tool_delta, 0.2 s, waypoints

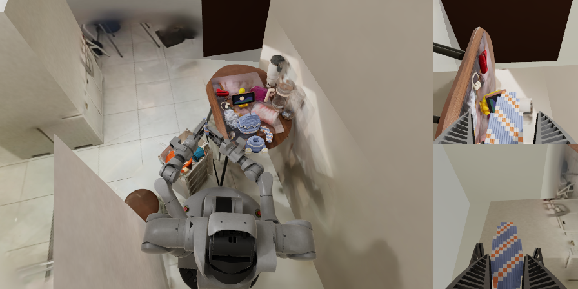R -25 1070 734, -72 -8 69, -9 100 2, 39. L -52 1067 760, 46 9 88, 7 -100 6, 74. Camera 1194, 2 86 52, 100 -2 0

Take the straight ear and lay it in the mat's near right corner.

R499498490498501498461 L500500492500500500501
